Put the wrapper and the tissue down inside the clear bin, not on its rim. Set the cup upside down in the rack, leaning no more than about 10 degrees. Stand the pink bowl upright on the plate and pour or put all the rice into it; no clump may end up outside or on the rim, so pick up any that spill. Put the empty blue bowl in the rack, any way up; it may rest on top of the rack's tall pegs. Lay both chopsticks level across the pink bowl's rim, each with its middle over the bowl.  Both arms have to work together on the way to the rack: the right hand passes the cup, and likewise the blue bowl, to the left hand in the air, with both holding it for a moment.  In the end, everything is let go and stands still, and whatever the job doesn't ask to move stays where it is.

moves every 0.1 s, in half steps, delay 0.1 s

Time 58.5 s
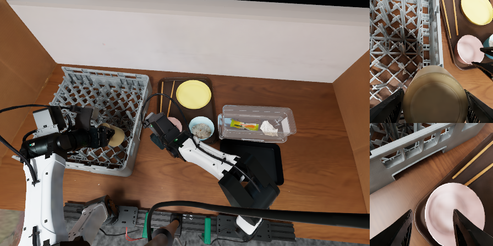C562 R473683337461575554568483572043 L427657324527577557596480481062

R508534494495502496492 L436536512509490555500
R507534496495502496494 L455532510503492540500
R508534494495502496500 L475528507496496520500
R506534493495502496500 L486526506493496504500
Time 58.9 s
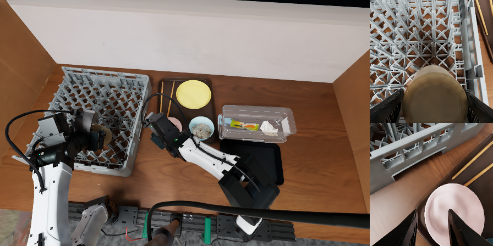C562 R473683337461574554568483572033 L418663326504578563599507485062

R508534494495502496500 L492518506494498498500
R508534494495502496500 L494514507
R506534493493502496500 L498506506
R506532493493502496500 L499504504
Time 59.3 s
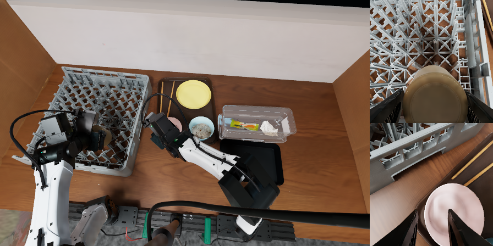C562 R473683337461574555568483571032 L417665326503579561599508485063

R506532495495500496500 L499504504
R506532495495500496500 L499504504
R506532493495500496500 L499504504
R506532493495500496500 L499506504
R506532493495500496500 L499504504
R506532493495500496500 L499504502
R506532493495500496500
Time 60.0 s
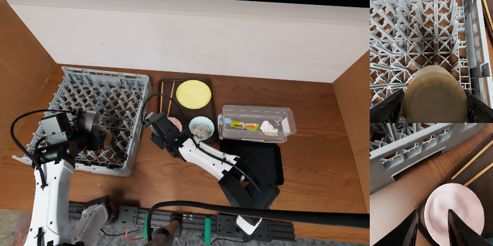C562 R473684337462574555568483571032 L417665326503579561599508485063

R506530495495500496500
R503522497
R502510499
hold
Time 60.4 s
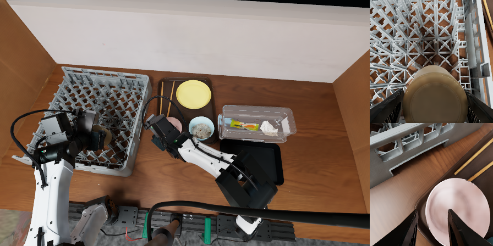C562 R473687336463576553568483572032 L417666326503579561599508485063

hold
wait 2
R496504507 L500500500501500498490
R489504516501502502500
R483514528
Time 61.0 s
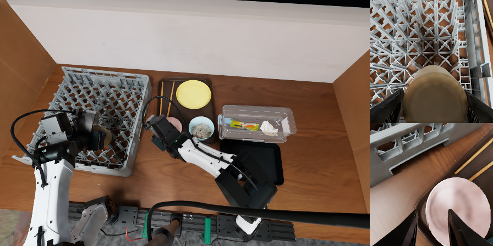C562 R473688336463576553568483572032 L417666326503579561599508485062

R476516539505502506500
R482528534503500505500
R489538524
R499542512499500502500
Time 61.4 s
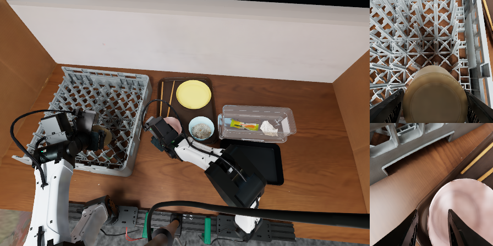C562 R471695339463576553568483572032 L417666326504579561599507485062

R508554500
R514552496495500496500
R511538497
R504516499
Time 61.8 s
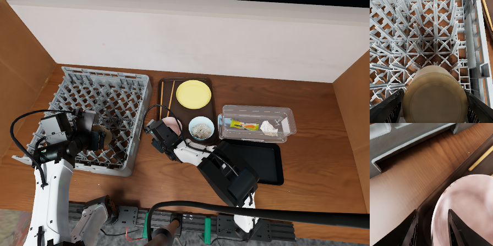C562 R471703339463577553568483572032 L417666326504579561599507485062

R498504499
R498502499500502500468
R500502500500502500468
R503502503498502499490
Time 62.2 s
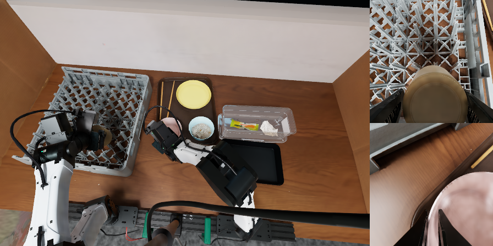C562 R471703339463576553568483571009 L417666326504579561599507485062

R502506499496500499494
R502506499496500499494
R502506499496500499494
R499478502499500502494
R494450507
R493400510505502506494
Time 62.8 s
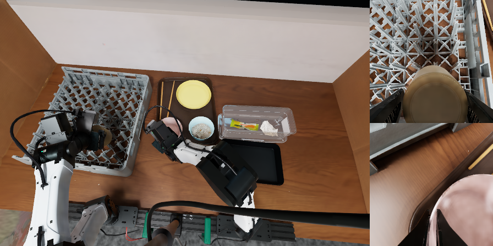C562 R472703339465577553568482571007 L417666326504579561599507485062

R487350521511502514494
R494328557517504520494
R506330585519504520495
R536390613513508514495
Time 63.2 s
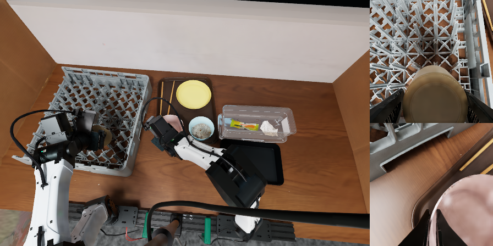C562 R473689341464577553569484571007 L417666326504579561599507485062

R558446628507510506495
R562482637503510503495
R562510637498510499495
R562506635500510500495 L499506502496500499490
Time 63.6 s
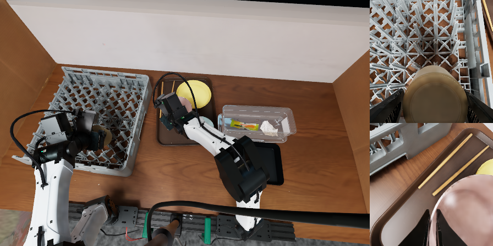C562 R485687362469577555576485563007 L417666326504579561599507485062

R561486639505510504495 L499514502494500498490
R561472641509512505495 L499528504487500496490
R561470639510512503495 L499540504483500495490
R551488617510508503495 L499548504479500494490
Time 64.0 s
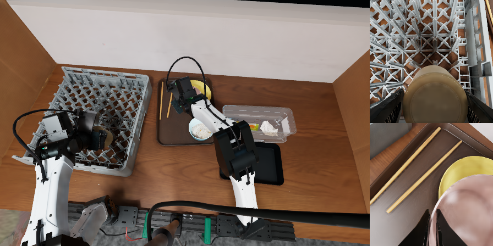C562 R495689381474578557582486556006 L417669327505582557599504485062

R541506595510504503495 L499548502481500494490
R523506565508498502495 L499536502485500495490
R507498548510496503495 L500524500490500497490
R490498520506498500495 L500510500
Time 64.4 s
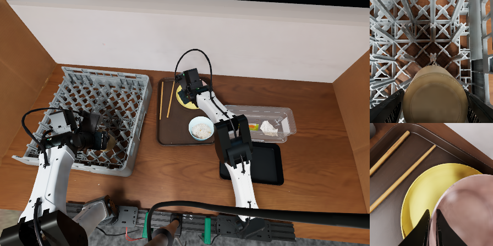C562 R502695395477577559584486552006 L417678327509588547599499484062

R481502501503502497495
R485496500
R489494501
R493494504
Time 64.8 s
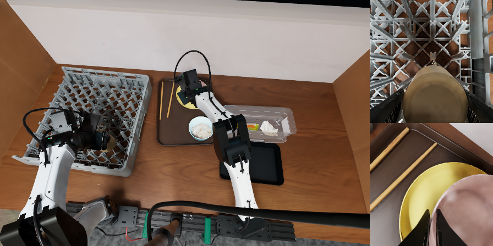C562 R501696394477577559584485552006 L417678327509588547599498484062

R498494506
R498494506
R498494506
R498494506
R498494506
R498494506
R498494506
R498494506
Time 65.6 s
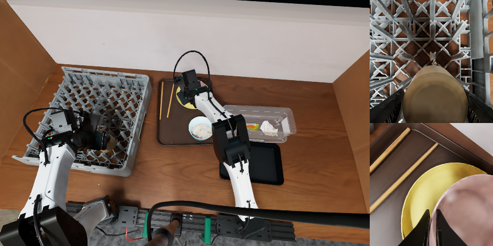C562 R501696394478577559584485552006 L417678327509588547599498484062

R496494505
R496494505
R496492505
R494490505
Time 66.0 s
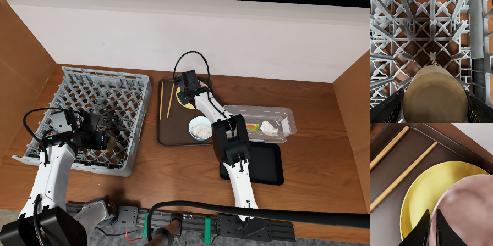C562 R501697394479578559584484551006 L417678327509588546599498484062

R496490505
R496490505
R496490505
R496490505
R496490505
R496490505
R497490503
R499494504
R499496502
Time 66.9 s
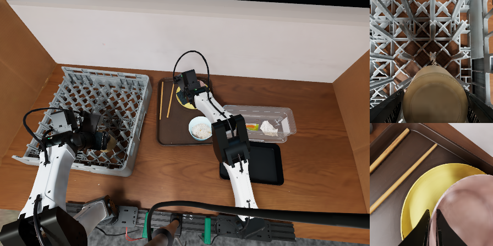C562 R501696395478577560584484551006 L417678327509588547599498484062

R499494502
R499494504 L498506499
R499494504501498498495 L498514499498498499490
R497500510499496496495 L499532498
R497508510498496493495 L500548494
R498524508496494491495 L501558488
R499536502493494490495 L501556488
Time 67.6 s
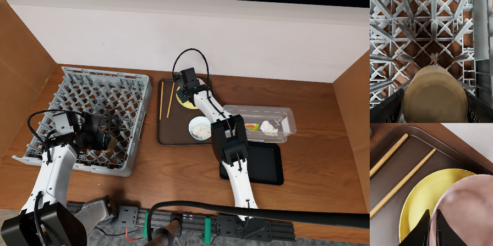C562 R500696397479577560584484551006 L416682327508588547599499484062

R502532499493494490495 L501550490496498499490
R502524499494494492495 L501546490
R504520495495498496495 L500536492
R505524491496502499495 L502528492
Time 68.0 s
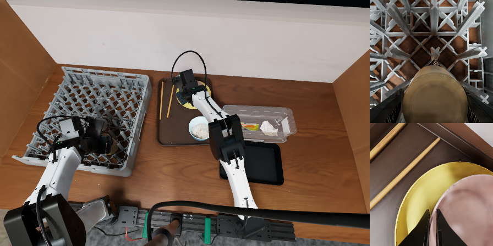C562 R500701397480580557583483553006 L416689327508588547599499485062

R505520491496502499519 L502516492
R506522487494502498519 L502510492
R507526483492502498513 L502508494498498499514
R505526483492500498500 L502508494498498499511
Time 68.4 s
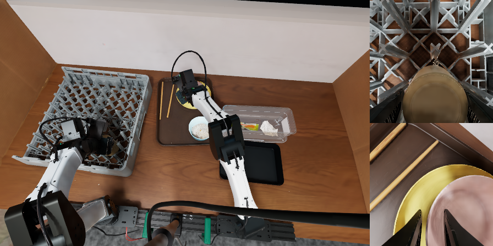C562 R500701398481579558584482552024 L416691327508588546599499485064

R505526483492500498500 L502508494498498499507
R505526483492500498500 L502508494
R505526483492500498500 L502508494
R505526483492500498500 L502508494
R505526483492500498500 L499488496501498498500
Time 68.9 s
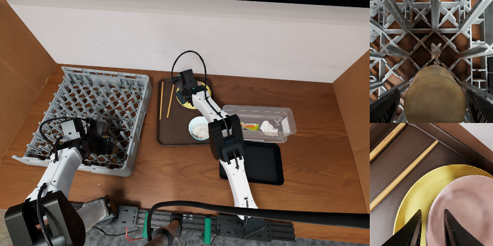C562 R500701398481579558584482552024 L416691327507588546599500485073

R504520487492500498500 L500466500502498499500
R502478494498500499500 L498430506508500502500
R500440500502500501500 L496390522517500505500
R498382506509500505500 L502370530521498506500
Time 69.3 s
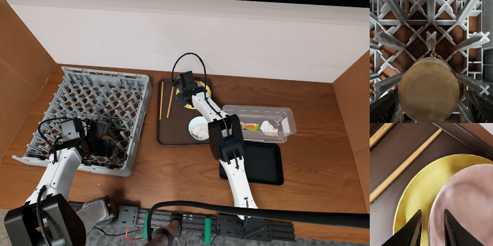C562 R501704395482582554583483553024 L417689324509590543599498485073

R492322519519500508500 L512376522517496507500
R497314510524508511500 L535382515511492505486
R502320499527518514500 L550378515512488503486
R521372456522536517500 L556378516512484503483
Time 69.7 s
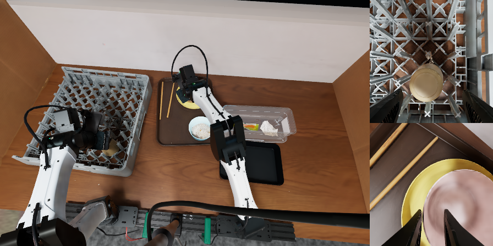C562 R501692394482582555584484551024 L421672325506589546599501486063

R538434421513552519500 L553382518510480503489
R552476394506566521500 L539412516506480502491
R557482392508576523500 L524438517504482499500
R560468395514582525500 L508478509499488498500
